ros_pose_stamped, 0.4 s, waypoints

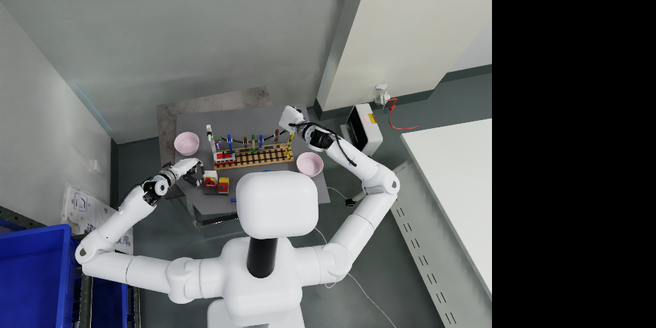R 526 -207 247, 24 -25 -94, 70 71 -1, 13, tips -38 131 187, -45 165 207, -50 121 152, -70 125 143, -91 131 136. L 407 174 137, -9 -63 -77, 99 -15 0, 19, tips 22 101 201, 22 156 213, 33 118 159, 55 122 155, 77 127 151. Camera -101 28 1124, 48 -3 -88, -11 -99 -2
right_pose: {position: {x: 0.5263, y: -0.2074, z: 0.2470}, orientation: {x: 0.373, y: 0.911, z: -0.069, w: 0.160}}
right_gripper: {position: 0.0134}
right_thumb: {thumb_x: -0.0382, thumb_y: 0.1315, thumb_z: 0.1872}
right_index: {index_x: -0.0453, index_y: 0.1652, index_z: 0.2068}
right_middle: {middle_x: -0.0500, middle_y: 0.1215, middle_z: 0.1520}
right_ring: {ring_x: -0.0702, ring_y: 0.1250, ring_z: 0.1432}
right_little: {little_x: -0.0910, little_y: 0.1306, little_z: 0.1360}
left_pose: {position: {x: 0.4068, y: 0.1736, z: 0.1373}, orientation: {x: 0.714, y: 0.612, z: -0.258, w: 0.223}}
left_gripper: {position: 0.0187}
left_thumb: {thumb_x: 0.0217, thumb_y: 0.1010, thumb_z: 0.2013}
left_index: {index_x: 0.0223, index_y: 0.1564, index_z: 0.2128}
left_middle: {middle_x: 0.0331, middle_y: 0.1182, middle_z: 0.1593}
left_ring: {ring_x: 0.0548, ring_y: 0.1218, ring_z: 0.1546}
left_little: {little_x: 0.0767, little_y: 0.1267, little_z: 0.1509}

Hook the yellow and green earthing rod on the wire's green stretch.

right_pose: {position: {x: 0.5387, y: -0.2059, z: 0.2468}, orientation: {x: 0.372, y: 0.912, z: -0.068, w: 0.159}}
right_gripper: {position: 0.0000}
right_thumb: {thumb_x: -0.0382, thumb_y: 0.1314, thumb_z: 0.1872}
left_pose: {position: {x: 0.4066, y: 0.1735, z: 0.1373}, orientation: {x: 0.713, y: 0.612, z: -0.258, w: 0.223}}
left_gripper: {position: 0.0252}
left_thumb: {thumb_x: 0.0217, thumb_y: 0.1015, thumb_z: 0.2012}
left_index: {index_x: 0.0223, index_y: 0.1559, index_z: 0.2127}
